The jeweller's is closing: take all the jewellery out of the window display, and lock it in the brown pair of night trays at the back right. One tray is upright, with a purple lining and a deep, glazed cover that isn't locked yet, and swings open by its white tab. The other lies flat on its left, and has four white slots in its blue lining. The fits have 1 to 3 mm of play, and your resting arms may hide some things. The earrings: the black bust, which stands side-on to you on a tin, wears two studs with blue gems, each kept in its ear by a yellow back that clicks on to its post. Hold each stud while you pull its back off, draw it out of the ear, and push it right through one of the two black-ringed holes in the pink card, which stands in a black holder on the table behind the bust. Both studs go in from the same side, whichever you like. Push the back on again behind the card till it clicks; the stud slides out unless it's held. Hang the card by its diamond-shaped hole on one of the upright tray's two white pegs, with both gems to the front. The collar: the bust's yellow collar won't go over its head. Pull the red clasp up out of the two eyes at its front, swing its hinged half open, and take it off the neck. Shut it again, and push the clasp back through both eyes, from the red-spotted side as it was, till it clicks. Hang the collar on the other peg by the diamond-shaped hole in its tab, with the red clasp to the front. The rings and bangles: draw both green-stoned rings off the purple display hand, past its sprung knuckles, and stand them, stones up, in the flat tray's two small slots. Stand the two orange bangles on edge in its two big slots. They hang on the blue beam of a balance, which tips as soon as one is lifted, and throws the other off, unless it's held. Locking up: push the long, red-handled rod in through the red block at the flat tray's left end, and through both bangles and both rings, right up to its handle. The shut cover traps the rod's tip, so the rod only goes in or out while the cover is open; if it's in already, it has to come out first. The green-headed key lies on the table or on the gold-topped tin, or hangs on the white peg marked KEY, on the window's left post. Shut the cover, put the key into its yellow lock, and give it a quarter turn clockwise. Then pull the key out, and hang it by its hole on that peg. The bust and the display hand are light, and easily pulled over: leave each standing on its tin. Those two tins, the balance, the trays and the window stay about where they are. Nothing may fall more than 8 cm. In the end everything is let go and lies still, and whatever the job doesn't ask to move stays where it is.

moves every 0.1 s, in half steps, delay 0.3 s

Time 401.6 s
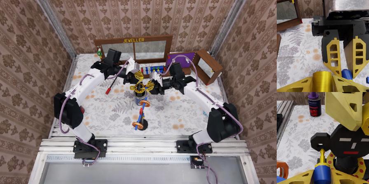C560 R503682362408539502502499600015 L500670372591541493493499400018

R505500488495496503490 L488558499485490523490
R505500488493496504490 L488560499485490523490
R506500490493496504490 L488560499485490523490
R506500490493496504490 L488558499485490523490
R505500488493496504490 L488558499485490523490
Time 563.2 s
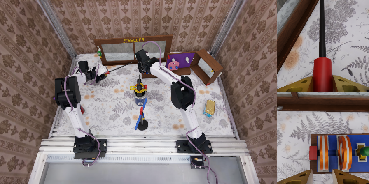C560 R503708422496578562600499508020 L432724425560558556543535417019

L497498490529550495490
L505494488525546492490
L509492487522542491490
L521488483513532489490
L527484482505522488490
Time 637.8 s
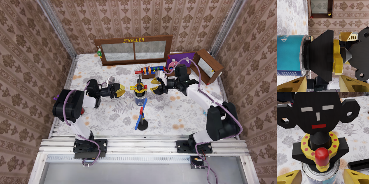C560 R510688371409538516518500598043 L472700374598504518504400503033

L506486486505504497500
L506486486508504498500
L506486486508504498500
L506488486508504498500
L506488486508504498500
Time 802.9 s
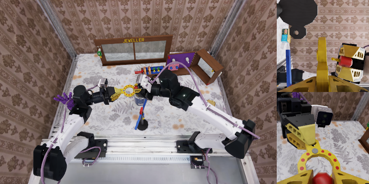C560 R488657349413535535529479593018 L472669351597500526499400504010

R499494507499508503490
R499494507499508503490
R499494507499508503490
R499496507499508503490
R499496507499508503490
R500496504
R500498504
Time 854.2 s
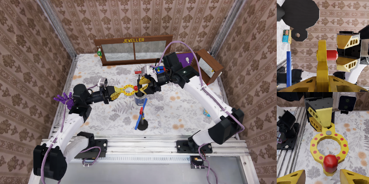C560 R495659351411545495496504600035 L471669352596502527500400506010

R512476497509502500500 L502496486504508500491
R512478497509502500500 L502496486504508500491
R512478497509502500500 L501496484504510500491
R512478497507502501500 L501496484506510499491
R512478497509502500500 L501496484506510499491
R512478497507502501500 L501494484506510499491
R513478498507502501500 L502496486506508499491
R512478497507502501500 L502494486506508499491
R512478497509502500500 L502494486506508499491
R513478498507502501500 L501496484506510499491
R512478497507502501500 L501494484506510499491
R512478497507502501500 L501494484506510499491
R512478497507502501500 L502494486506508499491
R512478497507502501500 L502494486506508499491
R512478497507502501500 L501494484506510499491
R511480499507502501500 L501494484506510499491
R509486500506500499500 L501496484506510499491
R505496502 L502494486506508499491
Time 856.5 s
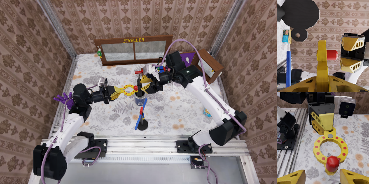C560 R497655350410544496496500600035 L471669352596502527500400507010

R496506500504502494494 L496494491507508505491
R491508495507502488494 L487492495510508511491
R484510490517502476500 L470490508512506525491
R478514486525504465500 L459492516514508538491
R476522487528506457500 L462502510514512547491
R478536495527510451500 L467516496509518549492
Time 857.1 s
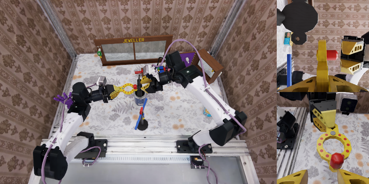C560 R496655349412547497495497600030 L469667355595506531505400503010

R482546504527514447500 L487530473503524547492
R482552509528516444500 L497532462502526546492
R485554510530516443500 L513528449504530545492
R487548511533516444500 L522520445503534543492
R487546511534516443500 L532514442503536543492
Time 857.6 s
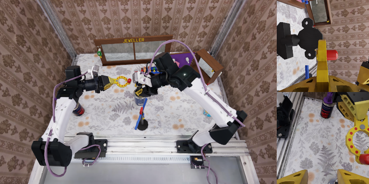C560 R490652343421561505492481598030 L462663362590529532533406494010

R490544512535516445500 L533512444502534541492
R490548516533516448500 L524512450501528533491
R493552521530516452500 L517514458499522525491
R498546528523516464500 L507512470495514513492
R500544531516514474500 L506510477494512505492
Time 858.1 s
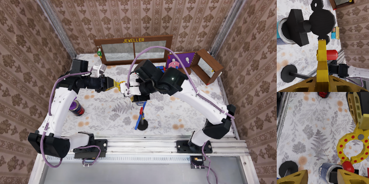C560 R484655338440577519486466593030 L467663357581554521558421481010

R500538531512512483500 L506504481495510498491
R494540528509510487500 L509498482495510494491
R488544526505508488500 L512496483496510493491
R486544525505508488500 L514494482496508491491
R482542527506508490500 L513494485496508491492
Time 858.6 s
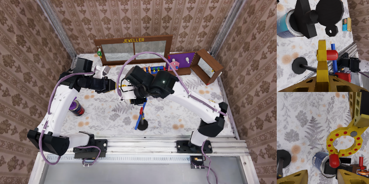C560 R484659339452583529484459590030 L467666354575564518566428478010

R481544529507508492500 L514494484496508491491
R481544529505508491500 L514494482496508491491
R482540527505506493500 L514494484496508491491
R484530526506506495500 L514492482496510491491
R485530523505506493500 L514492482496510491491
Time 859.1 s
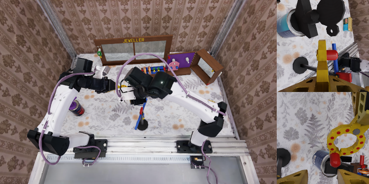C560 R483662340453584529484459590030 L466666354575564518566429478010

R486528522505506493500 L514492482496510491491
R488528521505506493500 L514492484496510491491
R488528521505506493500 L514492484496510491491
R488528521505506493500 L514492484495508489491
R488528521505506493500 L514494484495510489491
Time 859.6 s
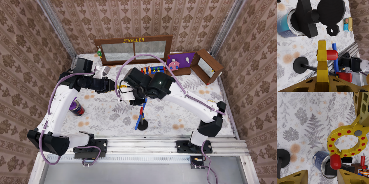C560 R483663340453583529484459590030 L466666354575564518567429478010

R488528521505506493500 L514494482496510491491
R489526519505506493500 L514494482496510491491
R493520512504504494500 L514494482495510489491
R497508508 L514494484496508491491
R500500504 L514494484496508491491
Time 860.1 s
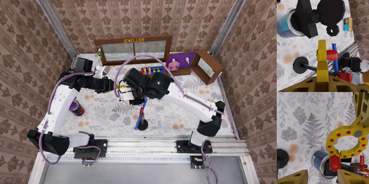C560 R482665342455584531484459590030 L466666354575564518567429478010

L514494484495508489491
L514494484495510489491
L514492482495510489491
L514494482495510489491
L514492482495510489491
L514492484495508489491
L514492484495510489491
L514492484497508488491
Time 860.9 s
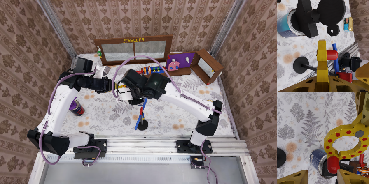C560 R481666343457584532484458589030 L466666354574564518567429478010

L514492484497508488491
L514492484497510488491
L514492484495510489491
L514492484497510488491
L514492484497508488491
L514492484497508488491
L514492484497508488491
L514492484497510488491
L514492484495510489491
L514492484495508489491
L514492484497508488491
L514492484497508488491
L514492484497508488491
L514492484497508488491
L514492484495508489491
L513494485496508491491
L511496486496506493491
L508496489496506493491
L508496489496506493491
L508498489496506493491
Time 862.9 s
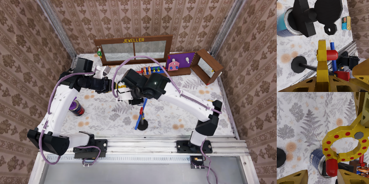C560 R481666343457584533485458589030 L467665354576563516565428477010

L506498490497504495491
L506498490497504495491
L506498490497504495491
L505498491497504495491
L505498491497504495491
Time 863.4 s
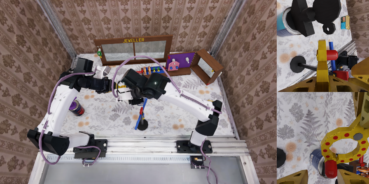C560 R481666343457584533485458589030 L467665353576563516565427477010

L506498490497504495491
L506498490497504495491
L505498491497504495491
L505498491497504495491
L506498490497504495491
L506498490497504495491
L506498490497504495491
L506498490497504495491
L505498491497504495491
L505500491497504495491
L504498494
L502498495
L503498496
L501498497
hold
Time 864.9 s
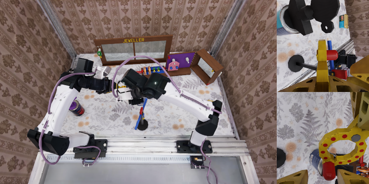C560 R481666343457584533485458589030 L468665353577562514563426477010

R496504502
R495508503
R490514507
R487522511
R486530512
R485538514
R486544513
R486544512
R491536509
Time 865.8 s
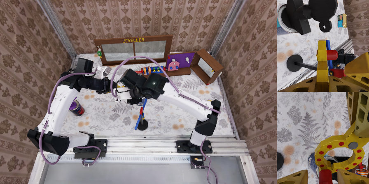C560 R479667344456583533485457589030 L468665352578561513562425477010

R494532510
R495532509
R495536509
R497532508
R501526506
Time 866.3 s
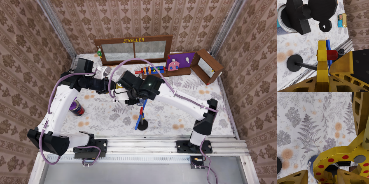C560 R476671346456583534486456589030 L468665352578561513562425477010

R503522505
R506520504
R506520504
R505522502
R505522502
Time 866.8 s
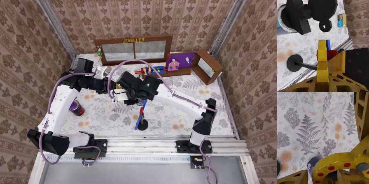C560 R475673346456583534486456589030 L468665352578561513562425477010

R505522502
R505522502
R507522501
R505518502
R504514500
R504512500
R504514500
R504512500
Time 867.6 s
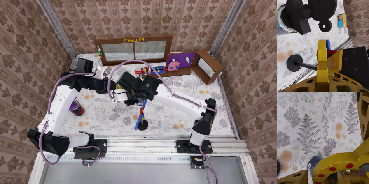C560 R475674347456584533486457589030 L468665352578561513562425477010

R504512500
R504512500
R504512500
R504512500
R504512500
R502508499
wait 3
R500500500501500502470
R500500500501500502470
